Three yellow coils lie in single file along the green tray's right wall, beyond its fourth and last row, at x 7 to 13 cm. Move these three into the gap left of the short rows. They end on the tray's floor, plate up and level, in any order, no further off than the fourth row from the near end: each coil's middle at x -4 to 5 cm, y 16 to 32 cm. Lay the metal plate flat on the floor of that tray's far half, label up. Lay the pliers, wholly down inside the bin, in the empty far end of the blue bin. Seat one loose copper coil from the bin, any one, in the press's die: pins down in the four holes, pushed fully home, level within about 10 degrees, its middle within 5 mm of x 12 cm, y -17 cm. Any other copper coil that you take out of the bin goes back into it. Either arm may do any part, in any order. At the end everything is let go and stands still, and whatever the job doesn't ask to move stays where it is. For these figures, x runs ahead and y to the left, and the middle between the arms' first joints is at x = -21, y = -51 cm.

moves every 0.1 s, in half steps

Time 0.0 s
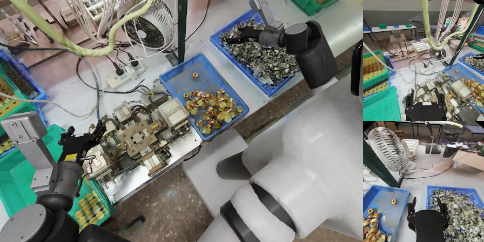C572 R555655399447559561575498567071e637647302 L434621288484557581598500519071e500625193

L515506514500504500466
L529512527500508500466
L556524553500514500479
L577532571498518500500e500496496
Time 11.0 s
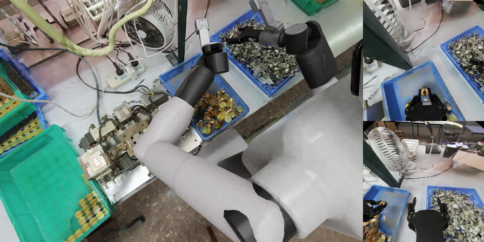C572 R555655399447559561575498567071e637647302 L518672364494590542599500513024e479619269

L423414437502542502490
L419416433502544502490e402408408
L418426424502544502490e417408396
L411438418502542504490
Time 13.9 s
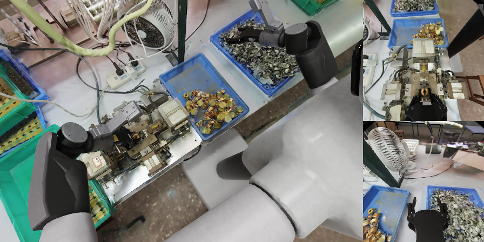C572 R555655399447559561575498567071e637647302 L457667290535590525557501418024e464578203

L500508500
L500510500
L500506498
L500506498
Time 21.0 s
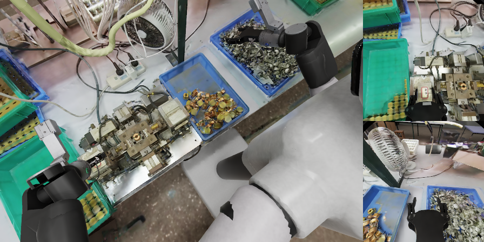C572 R555655399447559561575498567071e637647302 L424661267481595525582501557047e477569187

L502500500500500500490
L502500500500500500490
L502500500500500500490
L500500500
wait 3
L492480499
L484460496
L434464493
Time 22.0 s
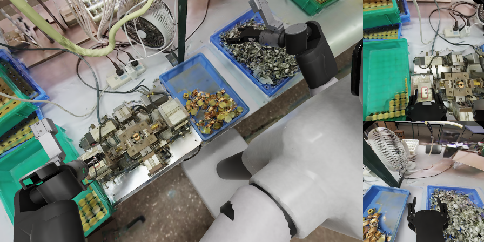C572 R555655399447559561575498567071e637647302 L425658267483595525582500557047e477569186

L393480488
L371498483
L367510485
L373534486500490500490
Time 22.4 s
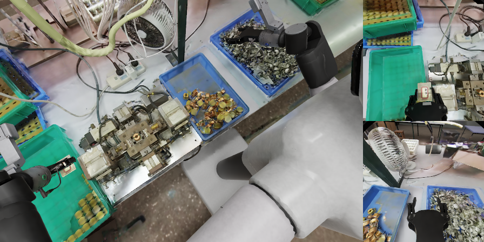C572 R555655399447559561575498567071e637647302 L398658263482595525582501557047e469574195

L382554493502482500490
L406584497500478500490
L424604497498476500490
L456616497498486500490
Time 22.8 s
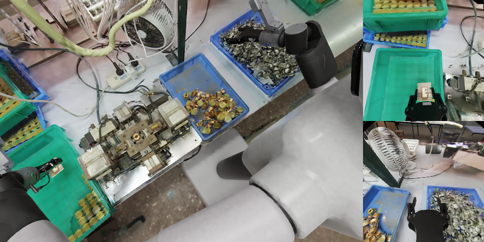C572 R555655399447559561575498567071e637647302 L380675263478595523573500568047e461584210

L480618496e490568553
L499594494e498558534
L506568499
L500532498
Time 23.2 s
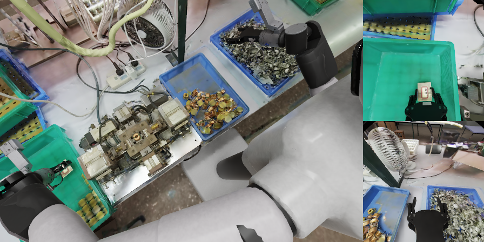C572 R555655399447559561575498567071e637647302 L379691262478595522572501569047e460593217

L498510500
hold
hold
L498502502
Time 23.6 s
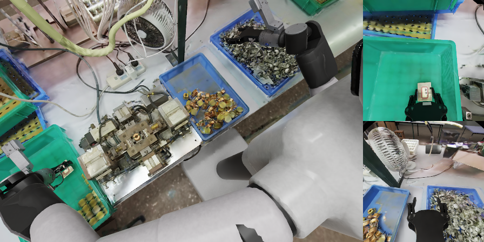C572 R555655399447559561575498567071e637647302 L379692262478595522572501569047e460593218

L498506502
L498508500
L500510500
L500510498
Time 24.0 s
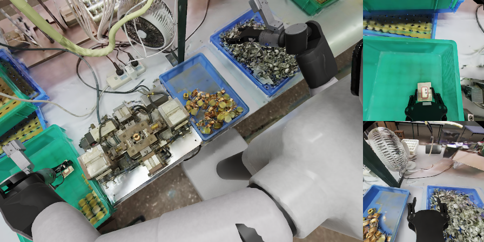C572 R555655399447559561575498567071e637647302 L378693263478595522572501569047e460594219

L500510500
L500510498
L500500500
L500500500
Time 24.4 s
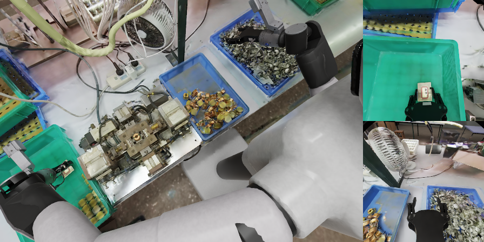C572 R555655399447559561575498567071e637647302 L378694262477595523572501569047e460595219

hold
hold
hold
hold
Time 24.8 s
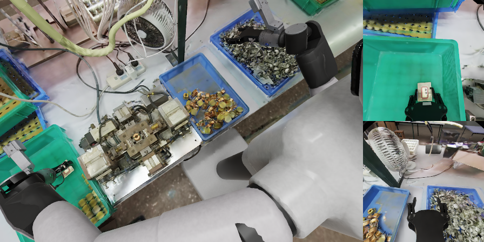C572 R555655399447559561575498567071e637647302 L378694262478595522572501569047e460595219

L500500500500500500514
L500500500500500500511
L500500500500500500507
hold
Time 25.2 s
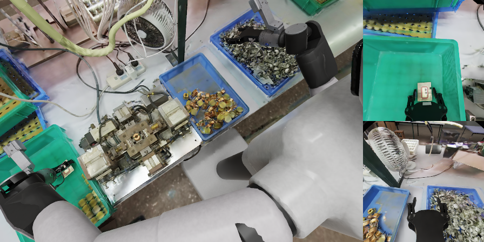C572 R555655399447559561575498567071e637647302 L378694262478595522572501569057e460594219

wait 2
L500480500
L500458500
L504452496504484498479
L511462491505470494479
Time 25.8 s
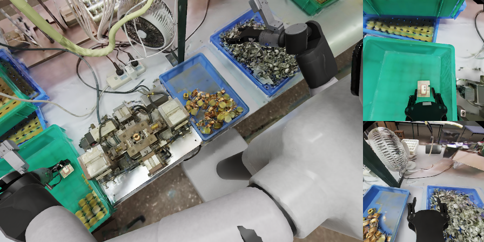C572 R555655399447559561575498567071e637647302 L379688262478595522566498575044e460591215

L524482485503462488487
L528492485506454487500
L530498481506452487500
L531498479504452486500
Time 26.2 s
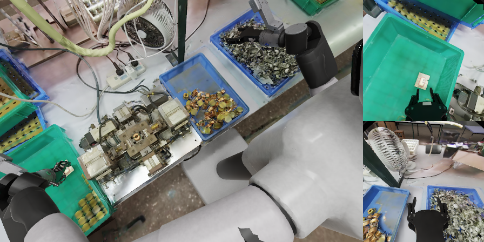C572 R555655399447559561575498567071e637647302 L385686260480596519541490591037e462590211

L529498479503452488500
L528498481503454488500
L529498479504454486500
L528496481506452487500
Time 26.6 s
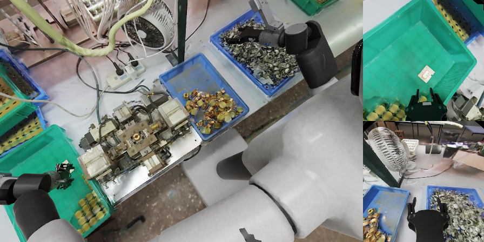C572 R555655399447559561575498567071e637647302 L391686257485598516500484599037e463589207

L526496481503454488500
L526500481503458488500
L528506485505462489500e538588480
L525506479505464489500e536574484
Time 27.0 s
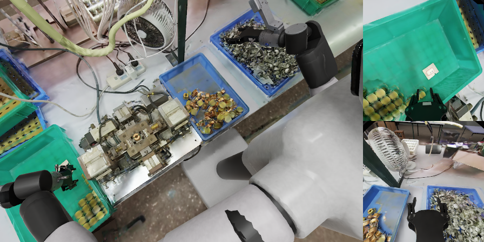C572 R555655399447559561575498567071e637647302 L395685255487598514476483596037e467598204

L514504481505478492500e523540491
L504500496502494498500
hold
hold
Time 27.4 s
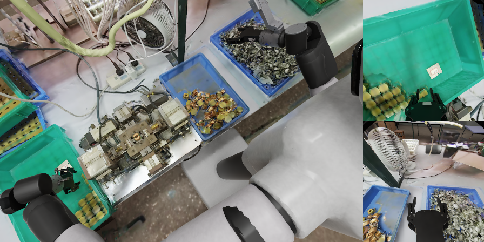C572 R555655399447559561575498567071e637647302 L396686253488598514470483594037e470603203

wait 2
L500516502
L500532502
L503536506
L503532506e516548520
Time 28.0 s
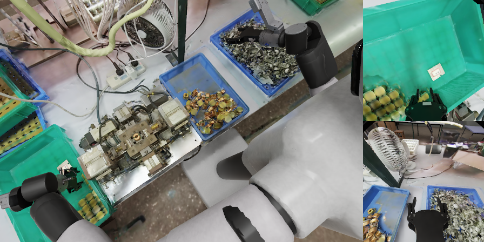C572 R555655399447559561575498567071e637647302 L396691253488598514470483594037e470605205

L509518507e519546512
L519508514
L509500505
L504500500
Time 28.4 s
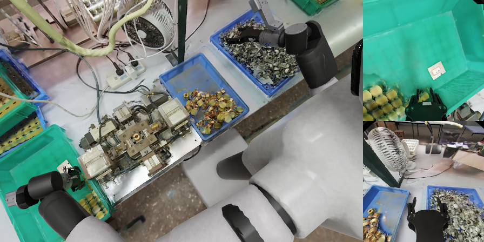C572 R555655399447559561575498567071e637647302 L398693255488598514470483594037e473611206

L502500500500500500477
L502500500500500500477
L500500500500500500486
L500500500500500500489
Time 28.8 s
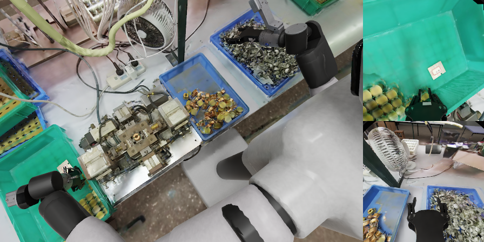C572 R555655399447559561575498567071e637647302 L398693255488598514470483594025e473611205

L500500500500500500489
L500500500500500500489
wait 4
L494482501
L487464505
L476458479502494502490
L469460450502488502490e506498487
